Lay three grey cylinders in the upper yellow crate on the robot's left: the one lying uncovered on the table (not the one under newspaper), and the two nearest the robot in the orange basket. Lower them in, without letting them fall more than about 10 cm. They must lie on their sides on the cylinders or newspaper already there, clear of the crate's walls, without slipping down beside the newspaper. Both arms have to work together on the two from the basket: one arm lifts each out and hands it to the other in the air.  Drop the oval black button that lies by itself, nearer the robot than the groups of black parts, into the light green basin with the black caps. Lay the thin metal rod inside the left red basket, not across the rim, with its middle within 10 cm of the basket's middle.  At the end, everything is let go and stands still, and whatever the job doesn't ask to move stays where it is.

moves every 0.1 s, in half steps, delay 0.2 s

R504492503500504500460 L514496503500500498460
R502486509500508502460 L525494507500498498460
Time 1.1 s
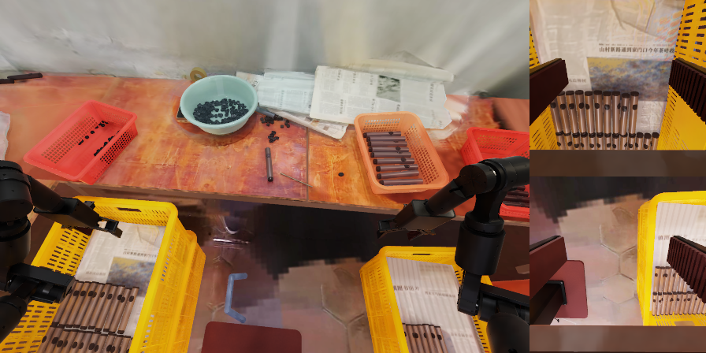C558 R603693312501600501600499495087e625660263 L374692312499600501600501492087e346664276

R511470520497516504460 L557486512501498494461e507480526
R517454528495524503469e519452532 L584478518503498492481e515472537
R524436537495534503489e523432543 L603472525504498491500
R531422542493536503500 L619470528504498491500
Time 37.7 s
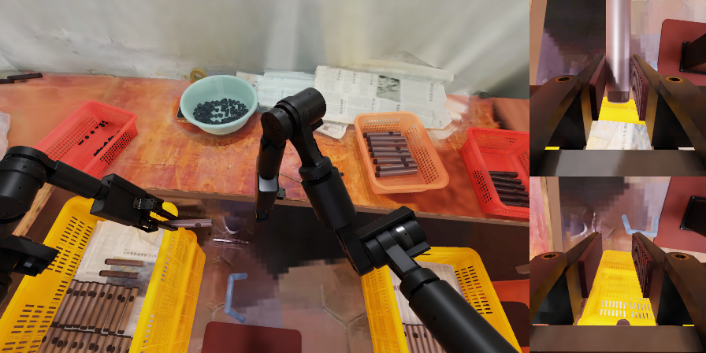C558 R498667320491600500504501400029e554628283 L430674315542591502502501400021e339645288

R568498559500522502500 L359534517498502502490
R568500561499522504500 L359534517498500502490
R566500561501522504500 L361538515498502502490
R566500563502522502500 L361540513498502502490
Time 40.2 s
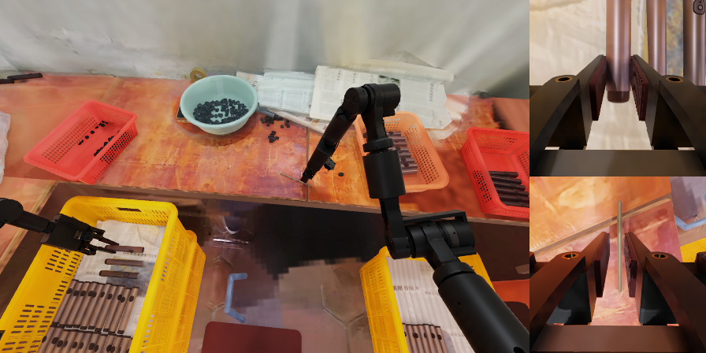C558 R535682360486599508454501411014e577631289 L356736314541591497494500400021e317661237

R496524501 L500512500
R496522501 L500506500
R498518500
R498510500
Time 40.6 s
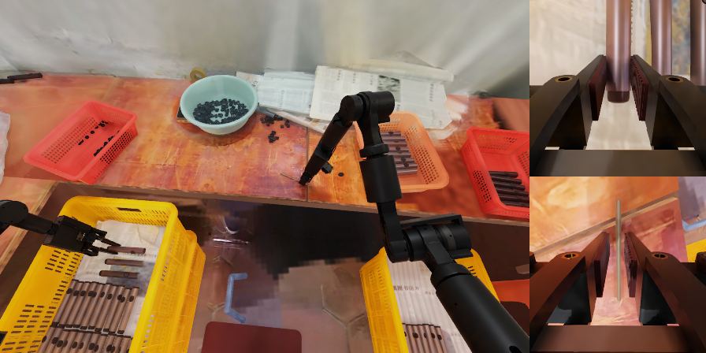C558 R534688360486599509454501411014e576634288 L356740314541591497494500400021e318662237

hold
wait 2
R500502500500498500495 L500500500500502500517
R500502500500498500495 L500500500500502500517
R500502500500500500495 L498500500500500500516
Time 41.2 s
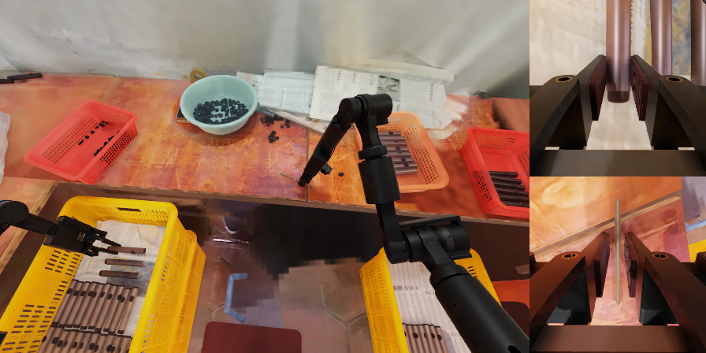C558 R534688360485599509454501411014e576634288 L356740314541591497493500400022e318662237

R500502502500500500495 L500500500500500500505
R500502502500500500495
R500502500500500500495
hold
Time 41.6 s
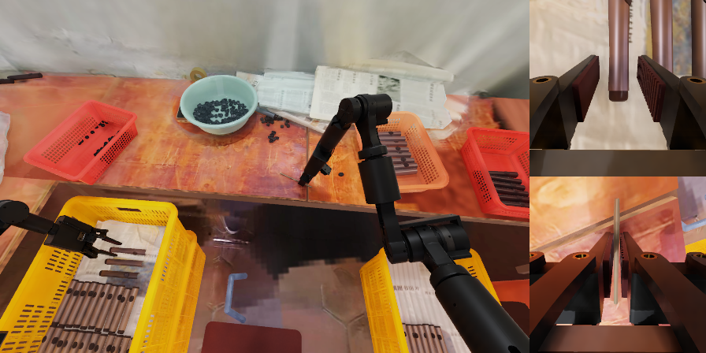C558 R533688360485599508455501411003e576634288 L356740314541591497493500400036e318662237

hold
hold
R500500500500500500507
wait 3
R500494500 L498484500
R502488498 L496470501
R505474497 L495434505
R504460499 L496404509
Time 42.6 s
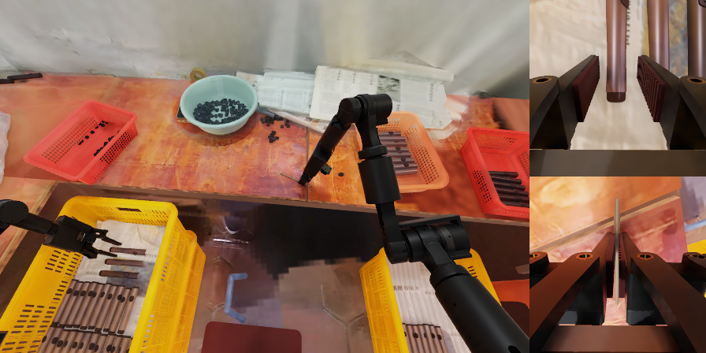C558 R533688359485599508455500411003e576633288 L356737313541591496493499400036e317661238

R498444491 L506382523502498498500
R491434482 L516370533
R470446466502488500500 L532370536502498498500
R450462450502476500500 L542370536502498498500
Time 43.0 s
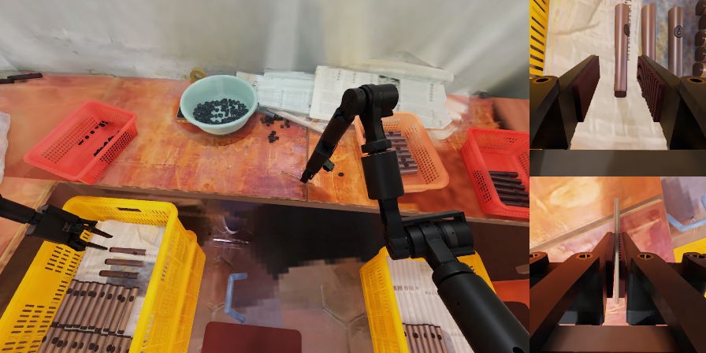C558 R534680358486599507455500411003e576631289 L357718316542591496495498400036e314656243

R441478442500474500500 L571388525502498498500
R436488439500474500500 L595402513502498498500e523492565
R434492439500476500500 L613422503505498497500e534504561
R436492439500476500500 L625438496505498497500
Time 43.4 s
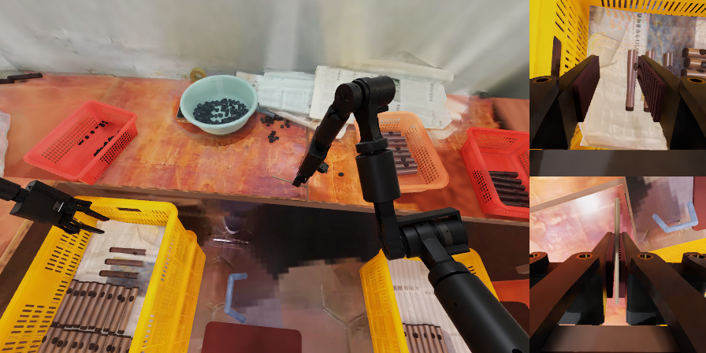C558 R524672348484599506468501405003e572630288 L369693321543590498499498400036e313649256

R436492437500476500500 L630452489503500496500
R434492437500476500500 L631458483502500498500
R434492439502476500500 L633462482502500498500
R432492441502476500500 L635462484503500496500
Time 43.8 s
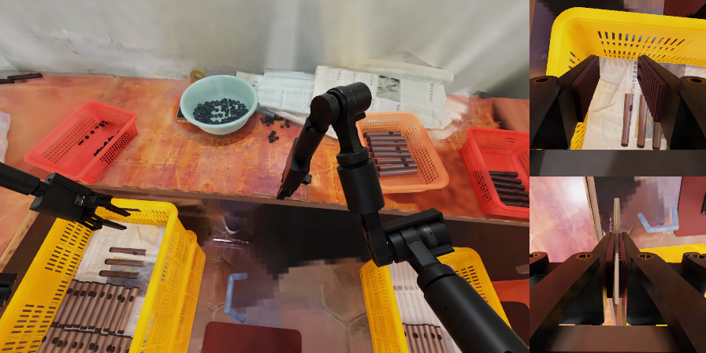C558 R509671333484599502487500401003e564631286 L397680319544590500503499400036e323650270

R427494446500476500500 L635462484503500496500
R424496451500478500500 L635462484503500496500e592496576
R426498462500488500500e445488478 L631468485502500498500e597496569
R427498468e447486478 L626474487502500498500
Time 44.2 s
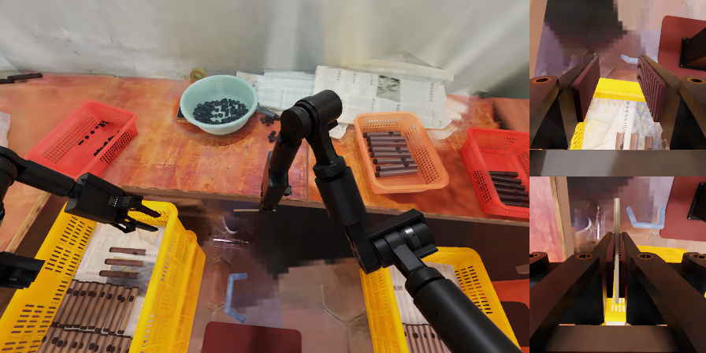C558 R494669322484599500504501400003e555631282 L425673316546589502506499400036e337649284

R433500476 L611484494
R442502483 L600494498
R455502488 L587504500
R463500491 L583506501
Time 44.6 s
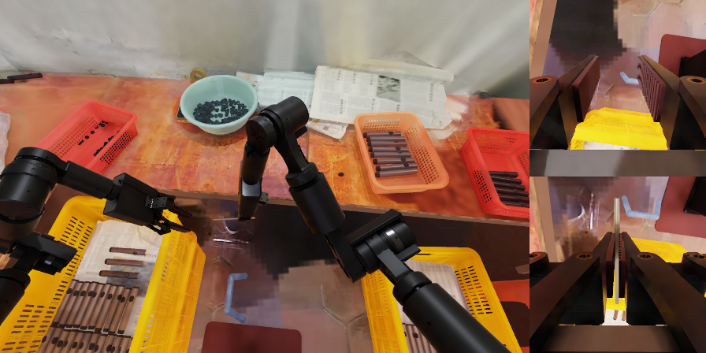C558 R481670317484599500506501400003e546628279 L448670314546589503506500400036e354647294

R474500495 L558506503
R484500497 L536504501
R494500499e507492507 L516502501e518508499
Re511494508 Le509508498
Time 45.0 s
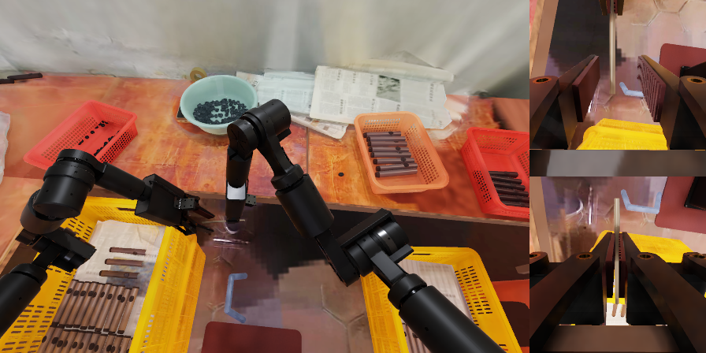C558 R475670316484599500506501400003e543625278 L461671315546589503506501400036e364647298

hold
hold
hold
L500498500500500498495
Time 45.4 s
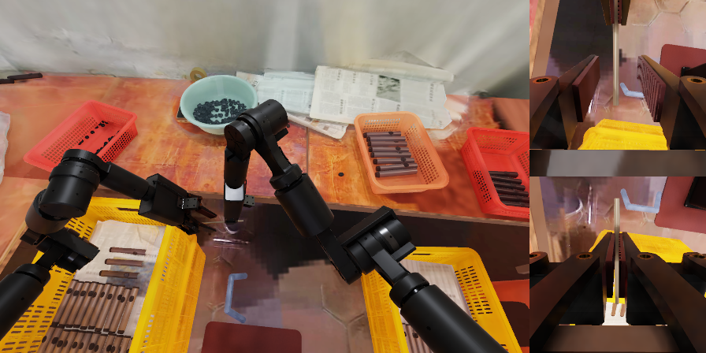C558 R475670315484599500507501400003e543624278 L462671315546589503506500400036e366647298

L500500500500500500495
L500502500498500500492
L500500500500500500492
L500498500500500500492
L500500500500500500492
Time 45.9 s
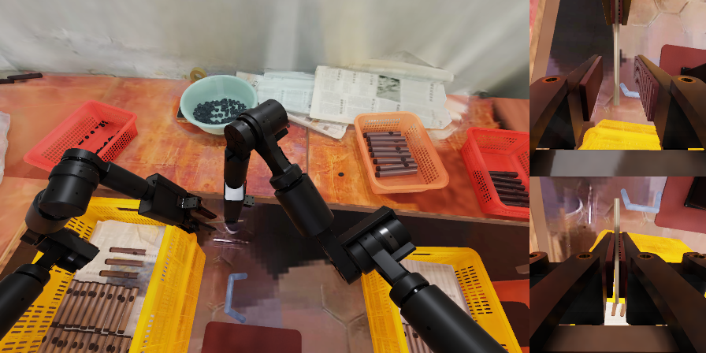C558 R475670315484599500507501400003e543624278 L462671315547588503506500400028e366647298

L500500500500498500492
L500500500500500500492
L500500500500500500493
L500500500500500500494
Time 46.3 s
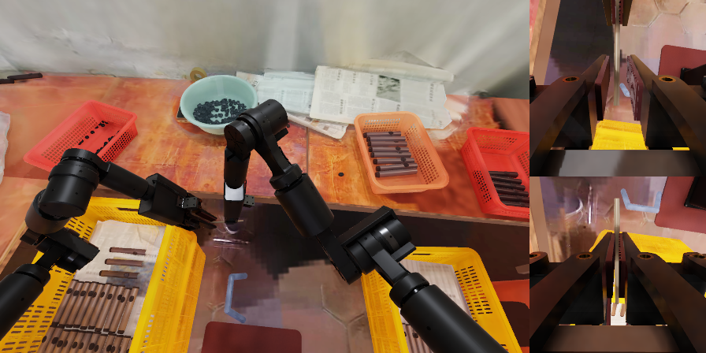C558 R475670315484599500507501400003e543624278 L462671315547588503506500400015e366647298

L500500500500500500495
L500500500500500500495
hold
hold
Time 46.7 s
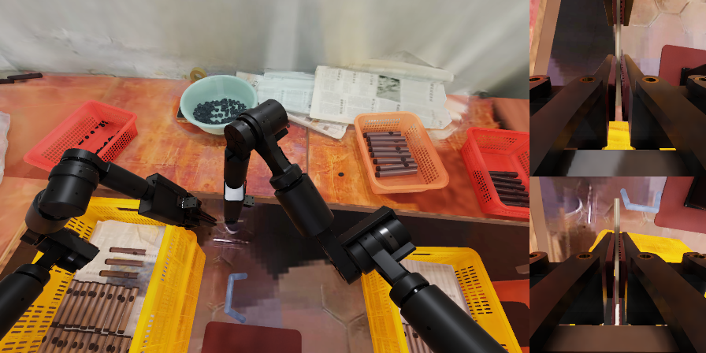C558 R475670315484599499507501400003e543624278 L462671315547588503506500400003e366647298

hold
L498500500500500500506
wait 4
R500500500500500500526
R500500500500500500526
R500500500500500500519
hold
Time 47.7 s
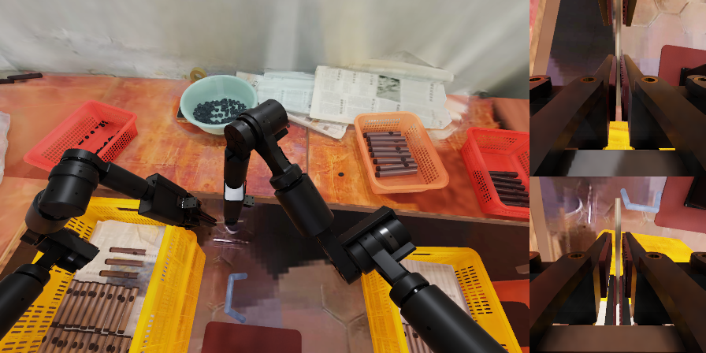C558 R475670315484599500507501400026e543624278 L462671315547588503506500400003e366647298

hold
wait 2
R506498499 L486500499
R514496501 L470500499
R532492504 L434500496
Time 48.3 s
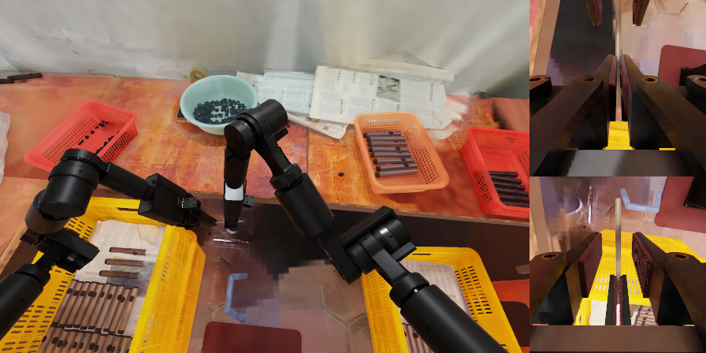C558 R475670316484599500507501400029e544625278 L461671314547588503506500400003e365648297

R546488504 L401500494
R565486512 L377494506500496500500
R580484519 L363490515500492500500
R588488528501498494500 L365476536500478500500
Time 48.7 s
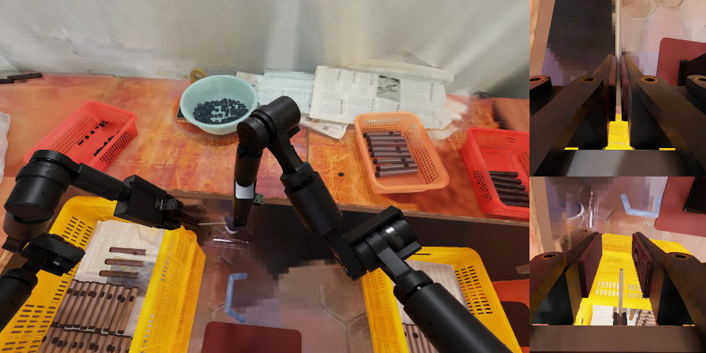C558 R482668316484599500507501400029e548626280 L446671314547588503505500400003e354649293

R591490537502496488500 L373468552498468502500e434486472
R587494545503496486500 L378462565500468502500e447480480
R586498552503496486500 L382458568500468500500
R586502554503496484500 L383462572500468500500
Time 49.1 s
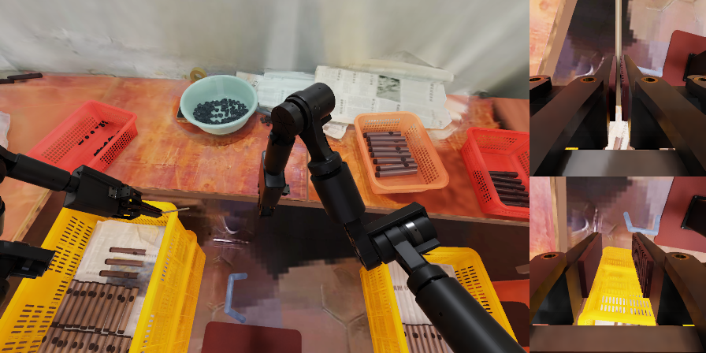C558 R502665324490599501510502401029e559626285 L416665324545589511524500403003e336646286

R584502554503496484500 L382466576500470500500
R586500554503496484500 L386470579500468500500
R584500554503496486500 L388474581500464500500
R583500556503498486500 L389480585500460500500
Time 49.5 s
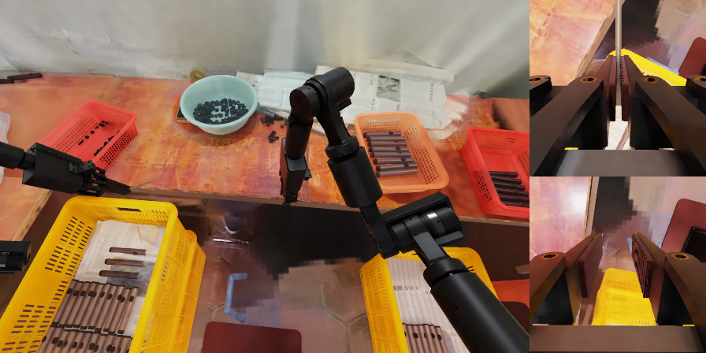C558 R518665333500600502514502401029e566621289 L395658337543588520542500409003e328641283

R585500556503498484500 L388484589500458500500
R586500554503496484500 L390488592500460500500
R586502554503496484500 L392492592500460500500
R584502554503496484500 L394492592500460500500e499474514
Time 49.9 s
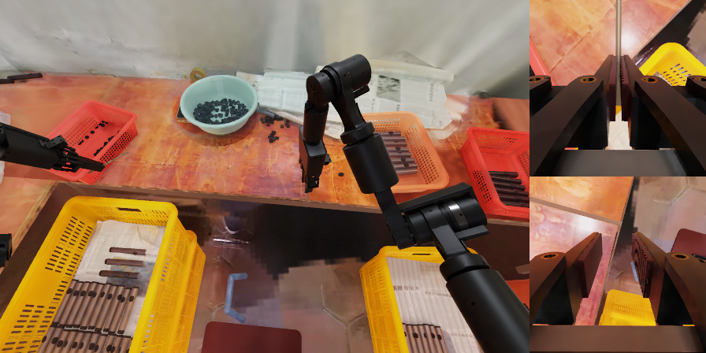C558 R535666344510599504518502402029e572615291 L372655356535589530566500425003e322635281

R584502554501496484500 L394494592500462500500e507472520
R580510553503496484500 L397506593500460500500
R576516553503496482500 L400518591500458500500
R560522548503496486500 L421556577500474500500
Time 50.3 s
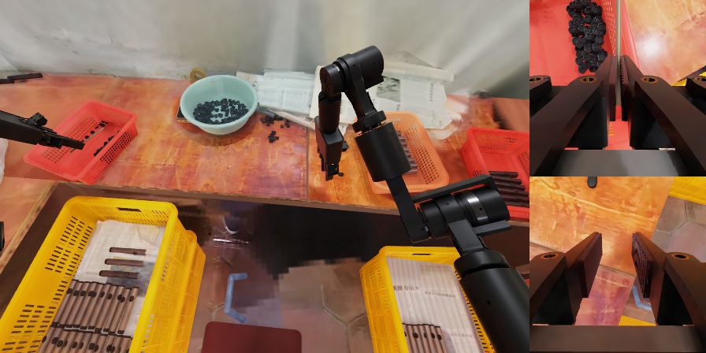C558 R552666356522597506523501403029e576610293 L350654375525589539585500448003e322630284

R549528542502498490500 L441586566500488500500
R533530532501498492500 L466592543498494500500
R522530522499500492500 L483584523
R510520514 L492560513
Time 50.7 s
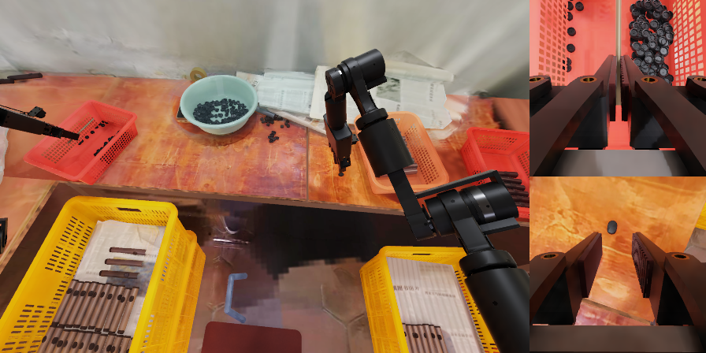C558 R565671366530595509525501403029e576607293 L334666391517588544593500463003e323629286

R503512507e490504498 L495538507
R502506502e500512500 L500518502
L500506500
hold
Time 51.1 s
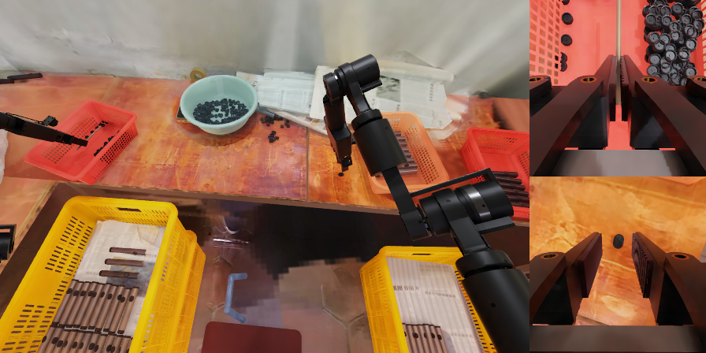C558 R568675369534594508525500403029e573606292 L333677394517589543593500463003e324633285

hold
hold
R504516499500502498500 L500506500
R506532499500506498500 L500512500
R508540499500508500500 L500518500
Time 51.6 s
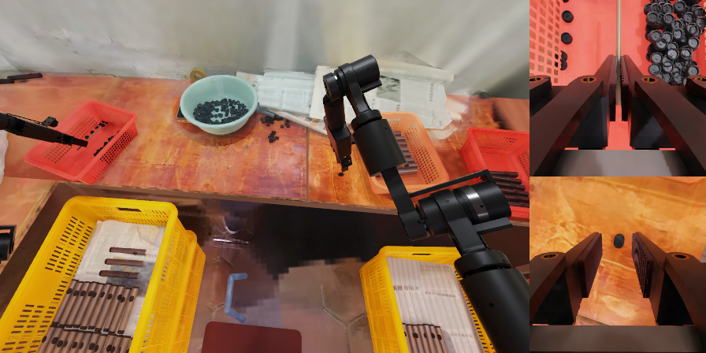C558 R568676369534594509525500403029e573607292 L333677394517589543593500463003e324633284

R510540500500508500500 L502522500
R510534500 L502524500
R510530500 L500524500
R510526500 L500518500
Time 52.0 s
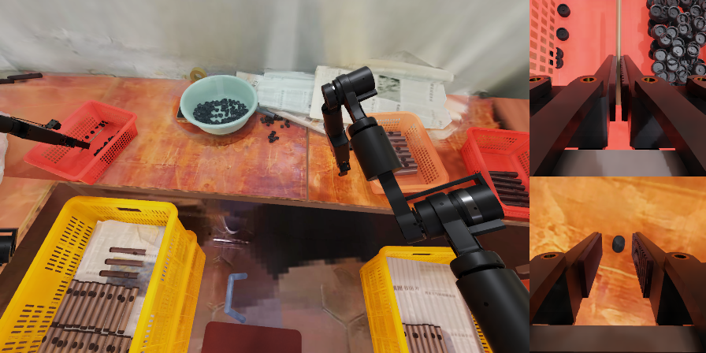C558 R570684369535593507520500402029e573610292 L333681394517589543593500463003e324635284

R508522501 L500514498
R504512501 L500508498
hold
hold
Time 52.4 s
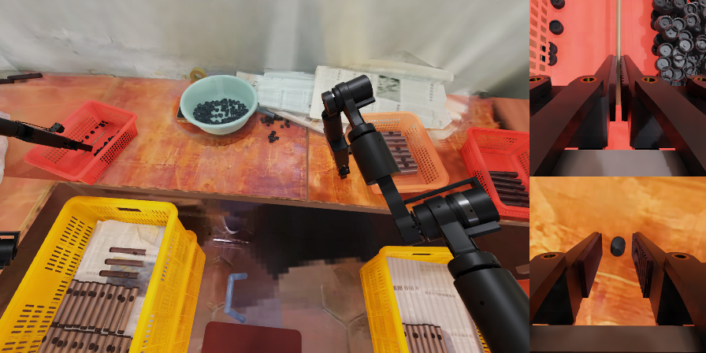C558 R570688369535594507521500402029e574612292 L333684394517589543593499463003e324636283

hold
hold
R500500500500500500495 L500498502502500500514
R500500500500500500495 L500500500502500500512
R500500500500500500494 L500500500500500500509
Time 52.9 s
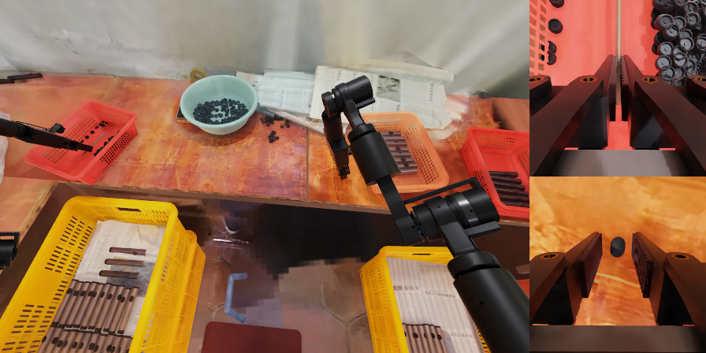C558 R570688369535594507520500402028e574613292 L333684394517588543593500463005e324637283

R500500500500500500494
R500500500500500500495
R500500500500500500494
R500500500500500500494
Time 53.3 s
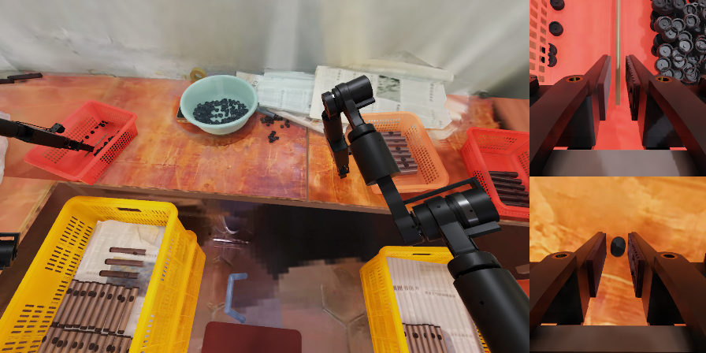C558 R570688369535594507520500402019e574613292 L333684394517588544593500463014e324637282

R500500500500500500495
R500500500500500500495
R500500500500500500495
R500500500500500500495
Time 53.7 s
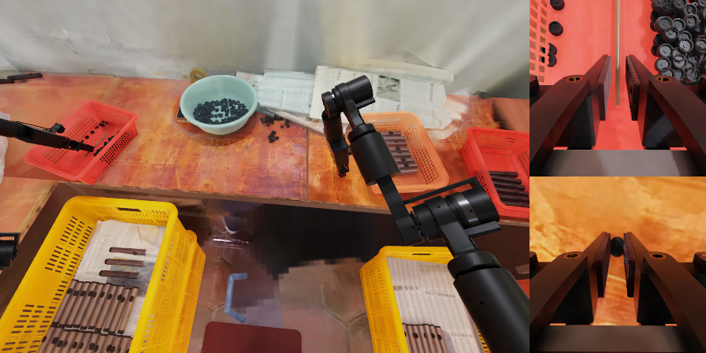C558 R570688369535594507520500402012e574613292 L333684394517588544593500463014e324637282

R500500500500500500495
R500500500500500500507
hold
hold
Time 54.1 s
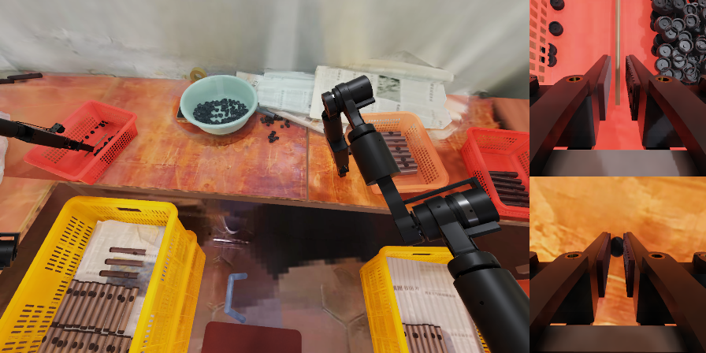C558 R570688369535594507520500402012e574613292 L333684394517588544593500463014e324637282

hold
R498486498504494499500 L500494498
R499472496507490497500 L500490498
R493440495513474494500 L501476496
R487414494520462491500 L501462494
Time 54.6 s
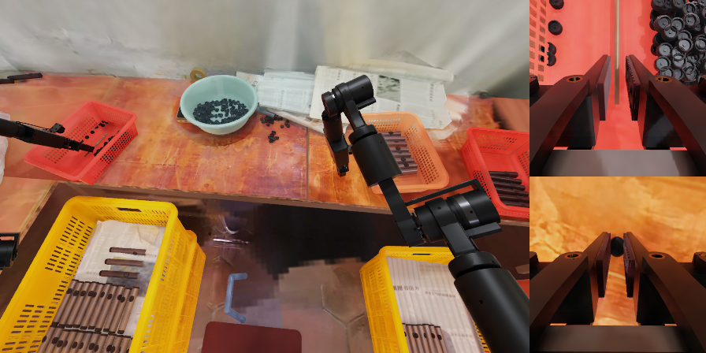C558 R570686369535593510523502403012e577615292 L333684394517588543593500463014e324637283

R464408506526452489500 L499446494
R444408518531444485500 L499436492
R419432534531444485500 L500424490
R394456546531444487500 L501416486
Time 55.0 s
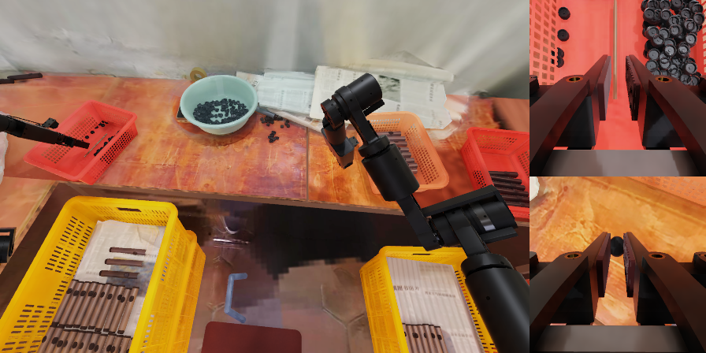C558 R564669370534587534551513415012e588621292 L333676393517589543593500463014e324633284

R384474554529446487500 L502416476
R378484557527448487500e479528492 L502420468
R377488559526450489500e481530490 L502436458
R376490556526450491500 L501448449
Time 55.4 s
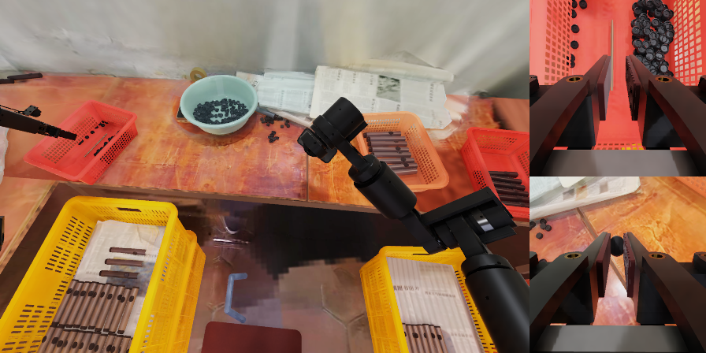C558 R543660380523574564582521447012e590623291 L334659388517589543593500463014e322627285

R378490557526448489500 L501464449
R380490557526450489500 L503476452
R380490557526450489500 L503486460
R378488557526450489500 L502490468
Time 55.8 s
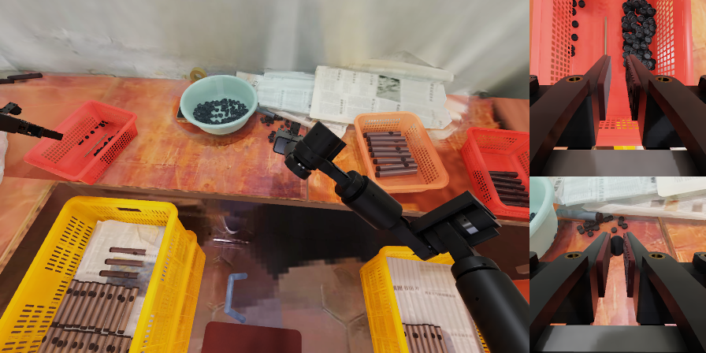C558 R513656395496556583598519491012e587628289 L334649377517588543593500463014e319625283

R382490558526450489500e487518494 L500494480
R382492558526450489500e481512494 L500496488
R398504555522456492500 L499498494
R417508556520460493500
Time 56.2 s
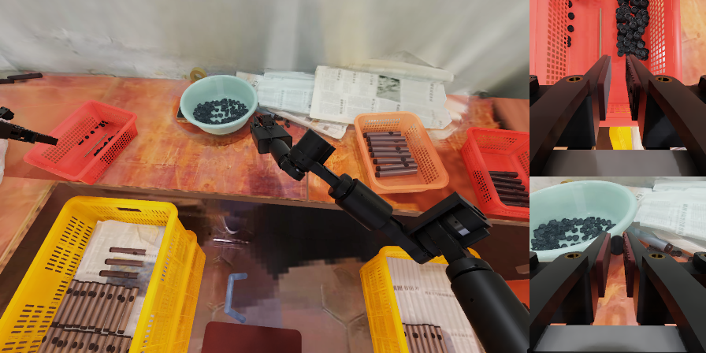C558 R490655405472542586596507528012e585630289 L335647372517588543593500463014e317626280

R438512552511478498500
R458518551
R459522545
R459522545
